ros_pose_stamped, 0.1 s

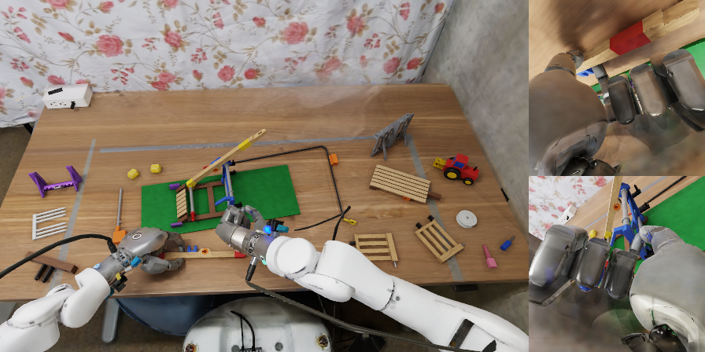R 469 13 111, 97 -9 -25, -2 -97 25, 0, tips -35 -162 231, -36 -165 233, -19 -147 138, 2 -149 134, 22 -157 126. L 395 188 10, 0 -41 -91, 100 1 0, 13, tips -68 158 223, -68 180 224, -35 155 127, -17 158 124, 2 165 116. Camera 33 -8 896, 56 -3 -83, -6 -100 0
right_pose: {position: {x: 0.4686, y: 0.0128, z: 0.1114}, orientation: {x: 0.787, y: 0.069, z: 0.604, w: 0.108}}
right_gripper: {position: 0.0000}
right_thumb: {thumb_x: -0.0345, thumb_y: -0.1622, thumb_z: 0.2310}
right_index: {index_x: -0.0358, index_y: -0.1655, index_z: 0.2329}
right_middle: {middle_x: -0.0186, middle_y: -0.1475, middle_z: 0.1383}
right_ring: {ring_x: 0.0023, ring_y: -0.1493, ring_z: 0.1337}
right_little: {little_x: 0.0223, little_y: -0.1566, little_z: 0.1260}
left_pose: {position: {x: 0.3949, y: 0.1878, z: 0.0101}, orientation: {x: 0.687, y: 0.697, z: -0.146, w: 0.146}}
left_gripper: {position: 0.0131}
left_thumb: {thumb_x: -0.0676, thumb_y: 0.1578, thumb_z: 0.2229}
left_index: {index_x: -0.0683, index_y: 0.1801, index_z: 0.2242}
left_middle: {middle_x: -0.0351, middle_y: 0.1550, middle_z: 0.1273}
left_ring: {ring_x: -0.0167, ring_y: 0.1582, ring_z: 0.1237}
left_little: {little_x: 0.0016, little_y: 0.1647, little_z: 0.1163}

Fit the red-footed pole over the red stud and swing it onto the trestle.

right_pose: {position: {x: 0.4684, y: 0.0130, z: 0.1112}, orientation: {x: 0.786, y: 0.069, z: 0.604, w: 0.108}}
right_thumb: {thumb_x: -0.0350, thumb_y: -0.1614, thumb_z: 0.2316}
right_index: {index_x: -0.0356, index_y: -0.1649, index_z: 0.2326}
right_ring: {ring_x: 0.0022, ring_y: -0.1493, ring_z: 0.1336}
right_little: {little_x: 0.0223, little_y: -0.1567, little_z: 0.1259}
left_pose: {position: {x: 0.3969, y: 0.1869, z: 0.0373}, orientation: {x: 0.687, y: 0.696, z: -0.145, w: 0.149}}
left_gripper: {position: 0.0000}
